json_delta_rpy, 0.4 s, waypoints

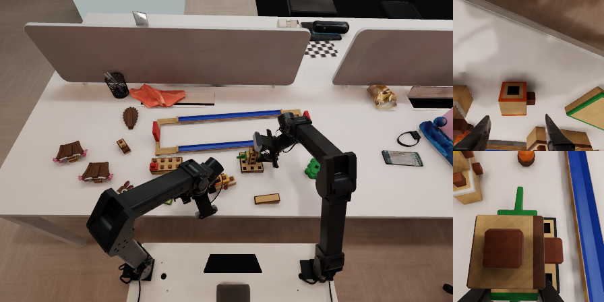R 418 -108 63, -4 64 -76, 100 6 0, 31. L 256 133 64, 23 11 -97, -41 91 1, 52. Camera -93 41 915, 53 -2 -85, 0 -100 2

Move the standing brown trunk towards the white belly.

{"right": {"position": {"x": 0.2, "y": 0.2, "z": -3.1}, "rotation": {"roll": 0.0, "pitch": 0.3, "yaw": 0.0}, "grip": 0.00}, "left": {"position": {"x": 0.1, "y": -0.1, "z": 0.1}, "rotation": {"roll": -0.1, "pitch": -0.1, "yaw": 0.0}, "grip": 0.61}}
